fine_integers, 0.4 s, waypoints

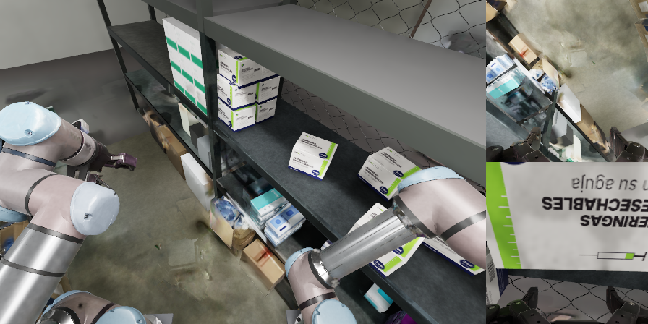R 373 -1024 167, 32 -34 -88, 73 69 0, 88. L 371 333 424, 49 -1 -87, -1 100 -2, 87. Camera -96 -9 931, 70 -5 -72, -3 -100 3
37264,-102361,16720,10619,24646,-2671,8759,37092,33286,42439,-202,26348,-200,8722

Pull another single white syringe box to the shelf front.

37027,-102396,13627,10822,24588,-2706,8760,37093,33286,42443,-202,26347,-200,8724
